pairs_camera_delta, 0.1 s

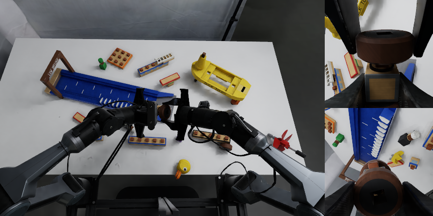R 14 15 673, -70 -9 71, -8 100 5, 51. L -30 8 695, 57 -13 81, -2 99 17, 31. Camera 851, 2 -38 -92

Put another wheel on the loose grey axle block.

R: position x=-4 y=-4 z=+3 rotation rx=+0.5 ry=-0.2 rz=+0.5 grip=-41 | L: position x=+2 y=-1 z=-2 rotation rx=+0.1 ry=+0.4 rz=-0.1 grip=-31
